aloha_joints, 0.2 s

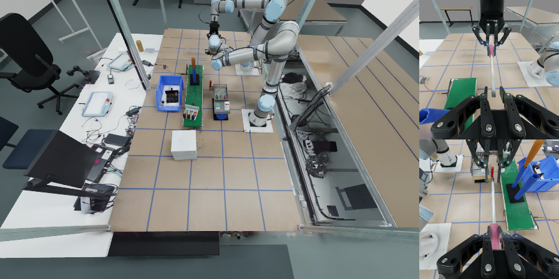R joints 62 -105 116 -88 -65 -119, 396 -303 272, 1 46 -89, 100 -3 0, 20. L joints -114 -98 -109 -42 49 60, 400 -144 278, -2 -71 -71, -100 3 0, 33. Camera 461 1142 1032, -4 -49 -87, -100 0 5
[-1.990, -1.715, -1.905, -0.729, 0.861, 1.042, 0.38, 1.082, -1.836, 2.017, -1.531, -1.136, -2.072, 0.23]

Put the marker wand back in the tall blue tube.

[-1.995, -1.725, -1.905, -0.717, 0.862, 1.036, 0.38, 1.082, -1.836, 2.017, -1.531, -1.136, -2.072, 0.00]
